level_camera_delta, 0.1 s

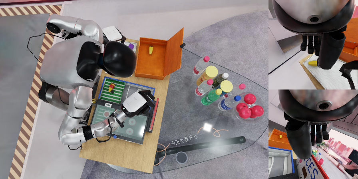R 84 1099 235, 63 78 5, 46 -43 78, 35, tips 6 88 208, -10 172 200, -14 78 131, -32 79 122, -52 87 115. L -96 1206 595, 20 93 -32, -88 3 -48, 37, tips -56 -91 194, -71 -176 185, -50 -79 119, -66 -79 108, -83 -83 96. Camera 1457, 0 96 27, 100 0 0

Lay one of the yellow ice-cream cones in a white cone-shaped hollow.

R500500500500500500506t500500500i500499500l500500500 L497511506501498500501t500500500i500500500m500500500r500500500
